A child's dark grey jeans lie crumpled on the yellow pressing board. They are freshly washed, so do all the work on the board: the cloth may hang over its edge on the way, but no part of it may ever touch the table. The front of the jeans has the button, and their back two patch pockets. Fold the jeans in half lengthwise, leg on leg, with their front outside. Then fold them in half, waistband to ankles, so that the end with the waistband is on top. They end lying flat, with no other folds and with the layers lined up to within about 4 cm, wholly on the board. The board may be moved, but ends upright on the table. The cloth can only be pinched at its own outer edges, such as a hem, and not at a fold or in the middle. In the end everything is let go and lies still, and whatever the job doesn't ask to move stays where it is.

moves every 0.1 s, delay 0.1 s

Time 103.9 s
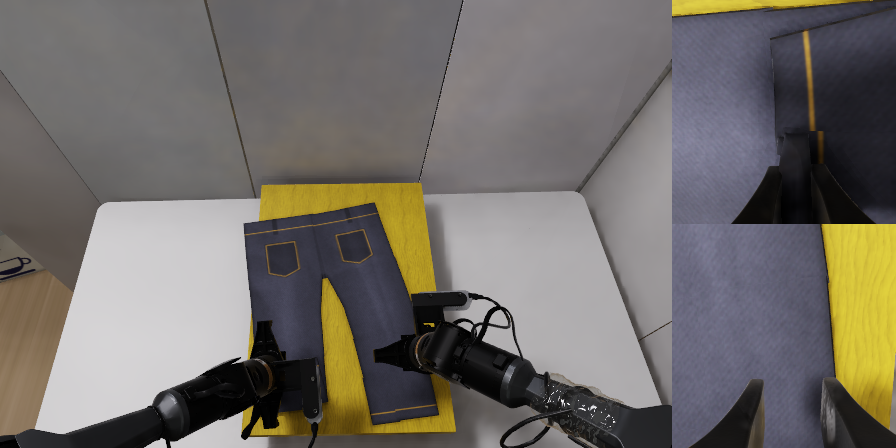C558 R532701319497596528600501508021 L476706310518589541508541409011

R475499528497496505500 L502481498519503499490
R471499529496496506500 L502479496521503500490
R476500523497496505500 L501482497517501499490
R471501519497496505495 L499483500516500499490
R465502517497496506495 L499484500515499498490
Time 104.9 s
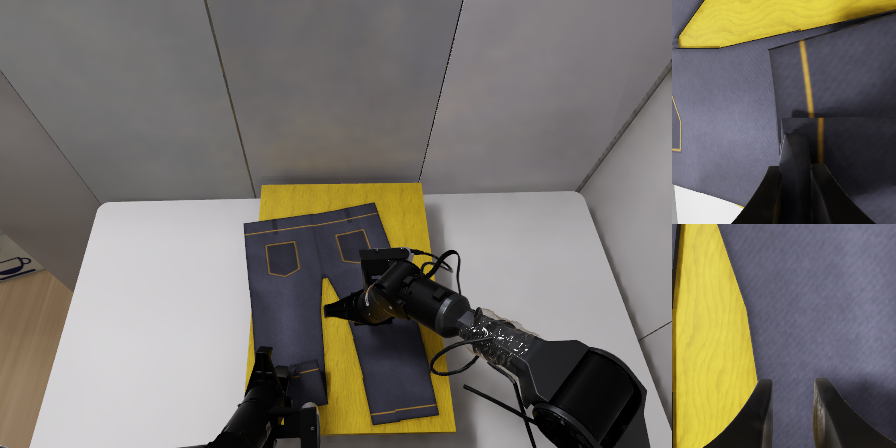C558 R508703334481596520597516517016 L477698306521568570502572430011

R461503501498495505500 L500488501510499498490
R457504501499495506500 L500489500510499499490
R451504502499494507500 L500489499511499499490
R461504500499495506500 L500490500509499499490
R464507501499496505500 L500489499510499499490
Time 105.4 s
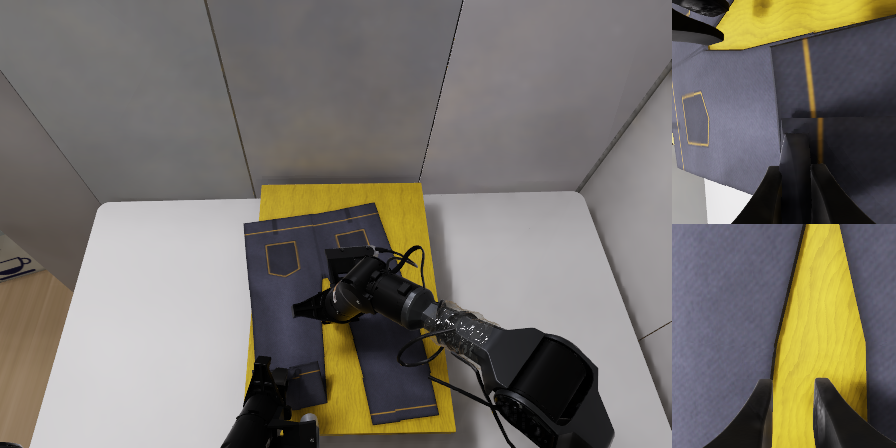C558 R493705335474595516595522523016 L477697305520561577501578438011

R464511501500496505500 L500488497511499499490
R469515501499497504500 L500488494511498499490
R476518499499498503500 L500488493510498499490
R484512499 L500489486507499497490
R488505499 L499491479504499496490
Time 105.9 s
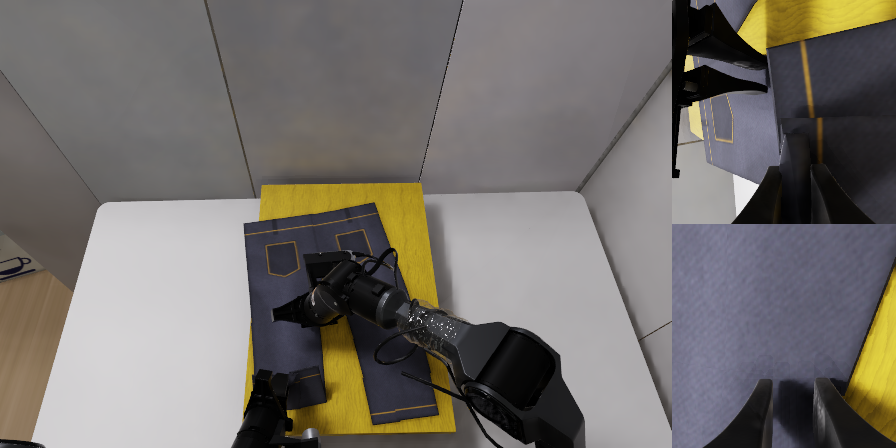C558 R485710335471595515594525525016 L478694301521553583499585447011

R491504498 L498495475501499496490
R492504498 L498497474499499497490
R493504498 L498499475498499497490
R493504497 L499500478497498497490
R495504498 L500501481497498497490
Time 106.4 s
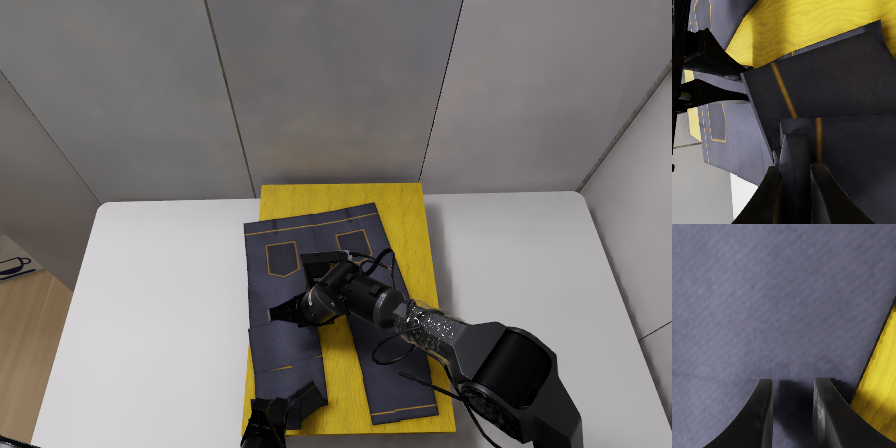C558 R483710335470594515593526525016 L478694291523552582499584446011

R498504499 L501501487497499498490
R500503501 L500503488497499498490
R501503501 L501504488497499499490
R502503501 L501505487496499499490
R502503500 L501507486495500499490
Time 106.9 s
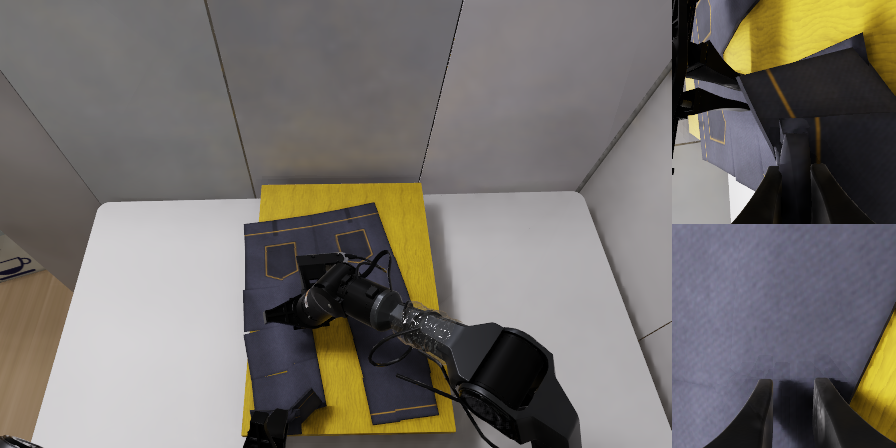C558 R482710334468594514593527526016 L479694288523553582500584446011

R502503500 L501506486495500498490
R503503501 L501505486496500498490
R503502502 L500506489496499499490
R503502501 L499505492497499500490
R503502502 L500503495497499499490
